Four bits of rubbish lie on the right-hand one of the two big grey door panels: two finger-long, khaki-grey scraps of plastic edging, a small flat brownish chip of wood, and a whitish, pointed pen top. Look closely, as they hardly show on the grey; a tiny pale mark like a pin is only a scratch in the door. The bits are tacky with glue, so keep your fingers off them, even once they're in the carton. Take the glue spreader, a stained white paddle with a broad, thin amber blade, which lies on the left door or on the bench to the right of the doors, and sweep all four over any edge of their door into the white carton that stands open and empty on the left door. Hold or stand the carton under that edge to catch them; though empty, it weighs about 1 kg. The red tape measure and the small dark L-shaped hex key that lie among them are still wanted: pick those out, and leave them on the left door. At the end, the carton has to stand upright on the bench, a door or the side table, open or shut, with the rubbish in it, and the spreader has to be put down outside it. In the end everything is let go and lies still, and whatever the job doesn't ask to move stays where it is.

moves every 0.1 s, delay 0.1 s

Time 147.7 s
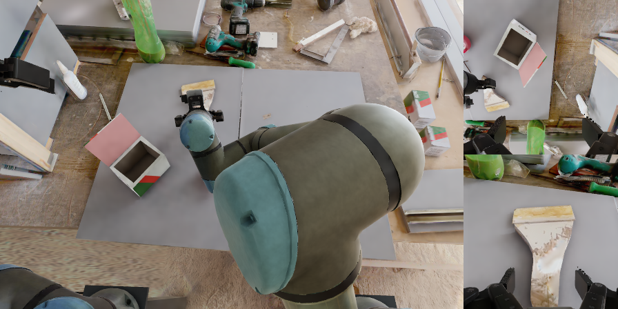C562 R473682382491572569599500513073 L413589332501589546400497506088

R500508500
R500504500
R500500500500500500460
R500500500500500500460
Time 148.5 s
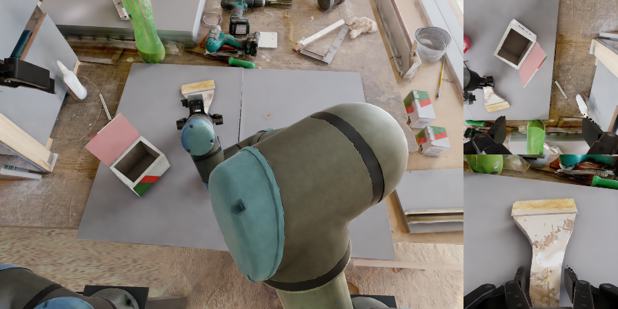C562 R473685382491572569599500513050 L413589332501589546400497506088

R500491500500500500460
R500482500
R508465501499496500490
R516455502498492499490
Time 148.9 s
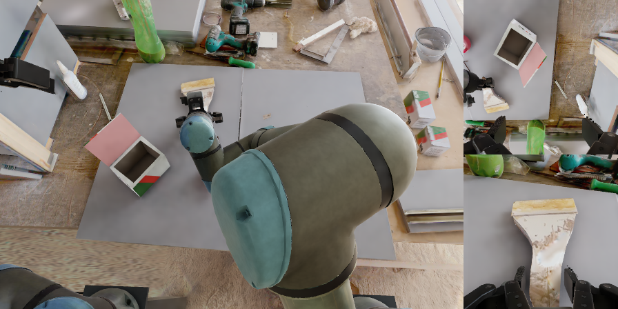C562 R473681382491572569599500513050 L413589332501589546400497506088

R540460505496481497490
R556472507494472495490
R570481508492466494490
R568481508492466494490
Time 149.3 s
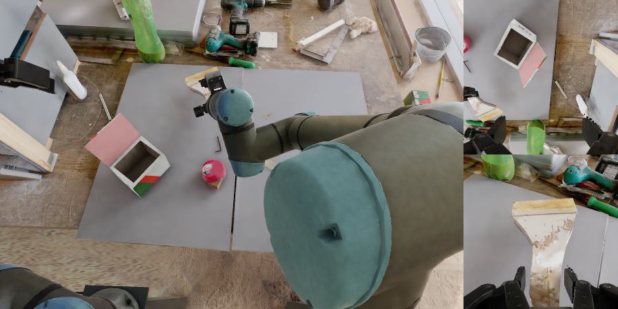C562 R488669384477577560592497539050 L413589332501589546400497506088

R569482508492467493490
R570482508492467493490
R570482509493466493490
R571485508494465494490
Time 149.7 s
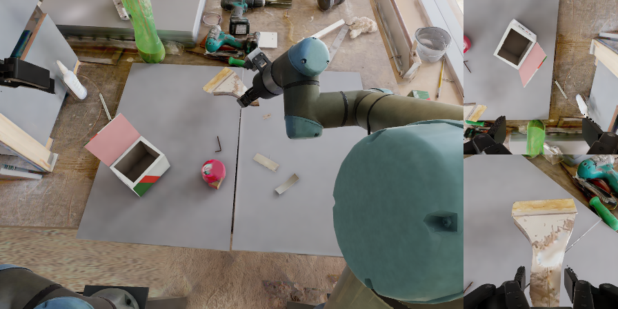C562 R513663386463585537567497574049 L413589332501589546400497506088

R571488508496465493490
R572490509497465493490
R572494509499464492490
R573498509499464493490
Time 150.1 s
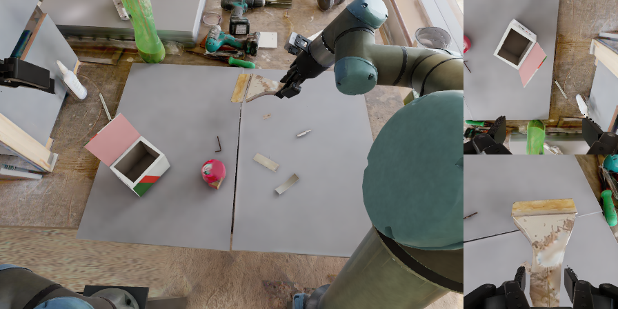C562 R539658388459590514528497596049 L413589332501589546400497506088

R573501508500463493490
R573502509501464493490
R573503509502463492490
R573503509502463492490
